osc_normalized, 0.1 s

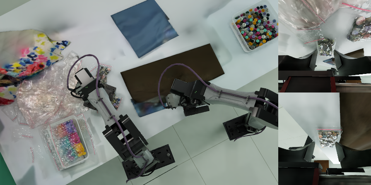R 173 -68 17, -2 -2 -100, 99 -14 -2, 78. L 294 292 15, -2 0 -100, 75 -66 -1, 62. Camera 126 217 1365, 12 -4 -99, -36 -93 0

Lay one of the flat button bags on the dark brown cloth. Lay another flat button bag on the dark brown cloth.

[0.000, 0.000, 0.000, 0.003, -0.004, 0.000, -0.50, -0.001, -0.001, 0.004, -0.002, -0.004, -0.002, -0.08]
